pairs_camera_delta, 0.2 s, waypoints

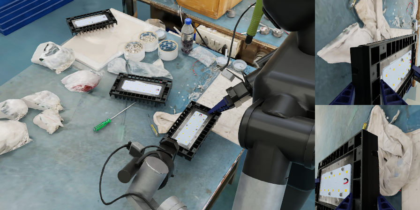R 189 26 1257, -87 47 18, 30 20 93, 31. L 53 139 1153, 25 -23 94, 28 -91 -30, 31. Camera 1004, 0 -69 -73

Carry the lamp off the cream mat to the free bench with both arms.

R: position x=-29 y=+14 z=-16 rotation rx=-0.3 ry=-2.1 rz=-2.1 grip=-31 | L: position x=-21 y=+19 z=-19 rotation rx=+0.0 ry=-2.0 rz=-2.2 grip=-31
